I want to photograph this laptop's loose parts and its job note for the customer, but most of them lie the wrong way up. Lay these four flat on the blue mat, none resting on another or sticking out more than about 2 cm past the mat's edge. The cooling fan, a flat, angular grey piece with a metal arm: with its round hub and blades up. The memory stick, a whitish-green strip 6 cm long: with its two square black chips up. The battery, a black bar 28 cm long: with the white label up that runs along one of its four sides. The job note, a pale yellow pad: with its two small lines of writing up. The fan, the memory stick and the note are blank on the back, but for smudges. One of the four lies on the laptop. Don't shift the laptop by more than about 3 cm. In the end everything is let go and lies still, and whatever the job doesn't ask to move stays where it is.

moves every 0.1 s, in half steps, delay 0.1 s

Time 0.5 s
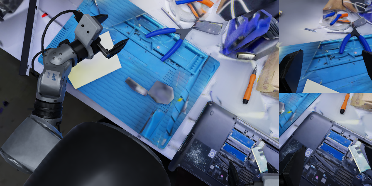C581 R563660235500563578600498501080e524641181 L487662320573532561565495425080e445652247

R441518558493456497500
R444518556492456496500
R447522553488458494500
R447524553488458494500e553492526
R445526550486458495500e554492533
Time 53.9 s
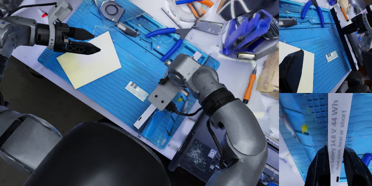C581 R524681287500600504424497565018e545617247 L474658308591542500531432434078e420627267

R509514499 L480508517505494511500
R509518499 L480508517505494511500
R509518499 L481510514504494512500
R509514499 L481508514504494512500
R509514499 L482508516505494511500
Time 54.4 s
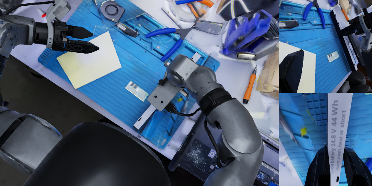C581 R524683287500600504424498565018e543618248 L474657308591542501532433433078e420627267

R510514497 L482508516504496509500
R510514497 L483508515504496509500
R509510499 L482510513503494510500
R509506499 L482510513504494512500
R509504499 L482508513503496510500
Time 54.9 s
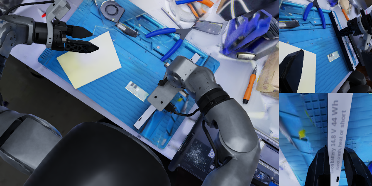C581 R524685287500600504424498565018e542619248 L473657308591542501532433433078e420626267

R508504497 L483508515504496509500
R508504497 L483508515504494509500
R508502497 L483508515504494509500
R508502497 L483508515504494509500
R508502497 L482508513504494509500
R508502497 L482508513503494510500
R509502499 L485508513503496510500
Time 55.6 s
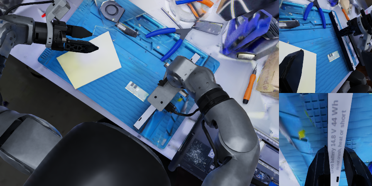C581 R524685287500600504424498565018e542619248 L473657308591542501532433433078e420626267

R509502499 L485508513503496510500
R509502499 L485508513504496509500
R508502497 L482510513504494509500
R508502497 L482510513504494509500
R508502497499502498520 L485510513512504521500
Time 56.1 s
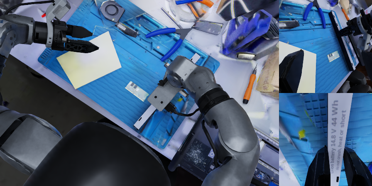C581 R524685287500600504424498565018e542619248 L473657308591542501532433433078e420626268

R509502499499502498520 L488510514520514530500
R508472497499502498540 L491514511524522537500
R508442497499502498540 L493516510524522537500
R498444497497500500532 L489516508518514529500
R510452490501512509514 L490516510520516530500
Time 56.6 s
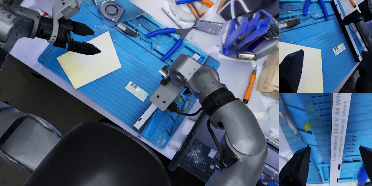C581 R525680287501600504424498565071e545616246 L475658308583555493530445422078e421622271

R528458484503526515500 L494518512522520534500
R539462482508534521500 L497520510525524538500
R535474480508534524500 L496524508527524540500
R541480482509538523500 L496526508525524541500
R537480483510536525500 L497526510524526540500
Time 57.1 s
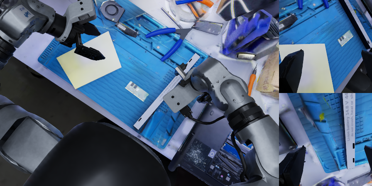C581 R534672284492599509439488578079e555613238 L478660306569571486521461410078e423619276

R541480485510538525500 L496530508522526541500
R538480485510538525500 L494530509525526541500
R538480487510538525500 L491532509523524542500
R542478487510538525500 L488532511523524542500
R542478487510538525500 L489530513521524542500
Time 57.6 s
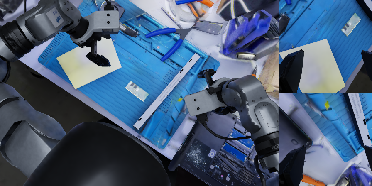C581 R544669279480596520467474591079e562612226 L482664303547586481504477403078e429617283

R542480487510538525500 L492528516521524539500
R539480486512538526500 L488528521521524539500
R542478487513538525500 L486526522521524539500
R549478486512540523500 L487524527521526539500
R546478489512540523500 L485522531523526538500
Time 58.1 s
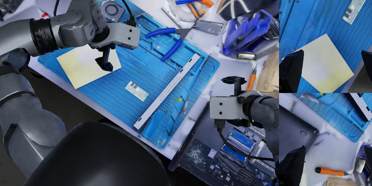C581 R554666275472590534499464593079e564611215 L484669301520596480484484403078e439616290

R549478486510540525500 L484518536523526538500
R552476487512540523500 L481516539523526538500
R551476488512540523500 L483508537519514526500
R551478485512540523500 L486502535517502513500
R536484491507528517500e498504477 L491498531514496502500
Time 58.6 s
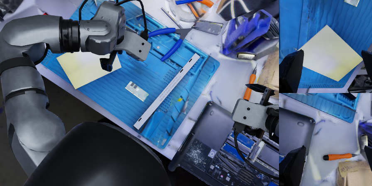C581 R564662272470582549531460586079e564610207 L482672302494599485467484407078e447615294

R533484491508526514500e498506480 L499494533514496499500
R534482493508526514500 L499494533514496499500
R536484489508526514500 L499494533514496499500
R528486494504520509500 L499494533514496499500
R524490492503516508500 L499494533513496498500e500486503
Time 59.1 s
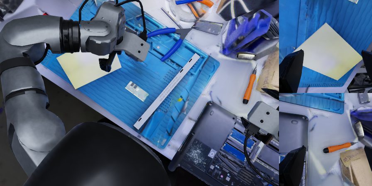C581 R570660270471576558550460577079e564610203 L482673302493599485467483407078e448615294

R524492492503516508500 L501492532513496498500e501484504
R526492491503516508500 L500494527512494499500
R523490491503514508500 L497496527512494499500
R521492492502514506500 L497494530513494498500
R519492491502514506500 L500494530513496498500
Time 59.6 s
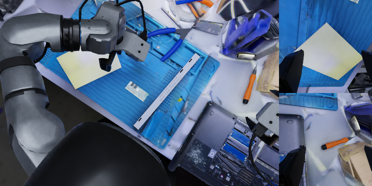C581 R573659269472574562558461572079e564610202 L482673302493599485467484407078e448614294

R520494490502514506500 L500494530512496499500
R520494490501512504500 L501494529512496499500
R515494494502508503500 L501494529512494499500
R513496493501506502500 L501492529513496498500
R510498493 L501492529513496498500
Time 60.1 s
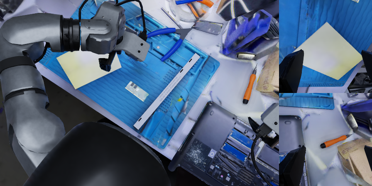C581 R575658269473572564562462569079e564610201 L482673302493599485467484407078e448614294

R510498493 L501492529513496498500
R511498495 L501492532513494498500
R511496495 L501492532513496498500
R509496496 L501492532513496498500
R506496495 L501492532513494498500
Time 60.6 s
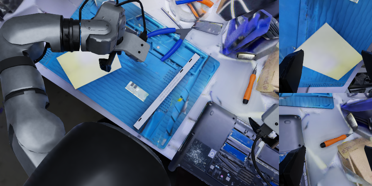C581 R575658268473572564563462568079e564610201 L482673302493599485466484407078e448614294

R509496496 L501492532513494498500
R509496496 L501492532513494498500
R509498496 L501492532513496498500
R509496496 L501492532513496498500
R509496496 L501492532513494498500
R508498494 L501510536516494498500
R509496496 L501524539518492497500
R509496496 L499532540518492497500
R509498496 L501516539518494497500
R509496496 L502510540518494497500
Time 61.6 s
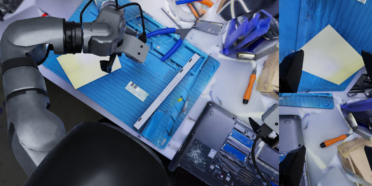C581 R575658268473572564563462568079e564610201 L481678303493599486468485406078e448616294

R508496494 L501510539518496497500
R508496494 L499514540516496498500
R509496496 L501512539517496500500
R509498496 L499510540519494499500
R508498494 L497512537517494500500
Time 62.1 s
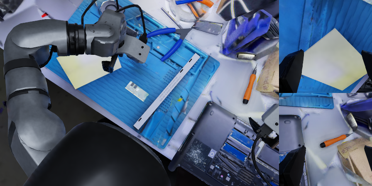C581 R575658268473572564563462568079e564610201 L482681304494599488469487406078e449619293

R509498496 L497510537517494500500
R509498496 L498502538516496498500
R508498494 L499498536516496498500
R506498495 L496494535514498499500
R508498494 L496494535514496499500
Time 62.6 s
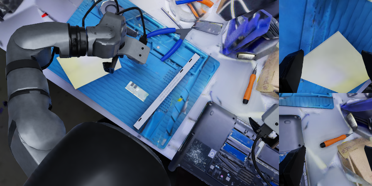C581 R575658268474572564563462568079e564610201 L482684304495599489469488406078e450620293

R509498496 L496494535514496499500
R509498496 L496494535514496499500
R508498494 L496494535514496499500
R508498494 L495494534514496499500
R508498494 L495494534514496499500
R509498496 L495494534514496499500
R509498496 L495494534514496499500
R508498494 L496494532514496499500
R506498495 L496492532513496501500
R508498494 L493502535514498502500
R509498496 L490510537515498504500
R509498496 L491516536517498503500
R508498494 L493516535516498501500
R508498494 L495508534514498499500
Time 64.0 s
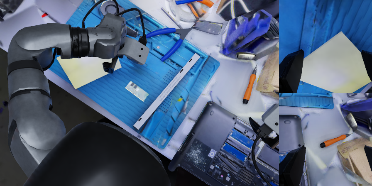C581 R575658268474572564563462568079e564610201 L482686305494599490470489405078e450621293

R508498494 L496500535514498499500
R508498494 L479498525514498499500
R508498494 L463498517516498501500
R509498496 L450498509514496502500
R509498496 L447496502510494503500
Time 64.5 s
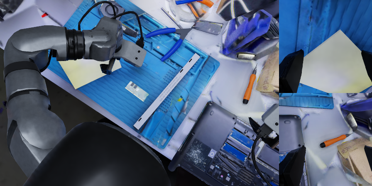C581 R575658268474572564563462568079e564610201 L479687304495600492467491406078e447621292

R508498494 L448496500508496501500
R508498494 L450496499508496501500
R509498496 L450496502511496502500
R508498494 L450496499511496502500
R508498494 L466496507511496502500
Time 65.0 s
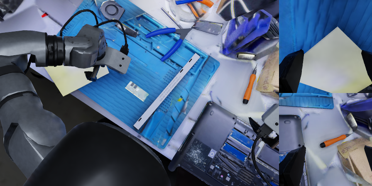C581 R575658268474572564563462568079e564610201 L469687299495600492468491406079e438619289

R508498494 L482496516510498500500
R508498494 L496460525512494499460
R509498496 L500424527510490497460
R509498496 L503430518505474494464
R509498496 L507458507503464488483
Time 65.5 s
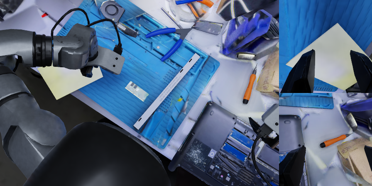C581 R575658268474572564563462568079e564610201 L467680297496600491472491405042e434615288

R508498494 L507482503501456484493
R508498494 L505488506504452485500
R506498495 L506490508504452482500
R506498495 L506490508504452482500
R506498495 L504488509504452482500
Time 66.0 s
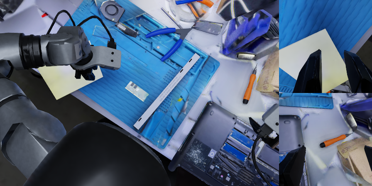C581 R575658268474572565563462568079e564610201 L468678291510598484500484401030e430617284

R505500496 L505488511506452481500
L501490512504452482500
L500492510505454479500
L494492512506454481500
L494492512506454481500
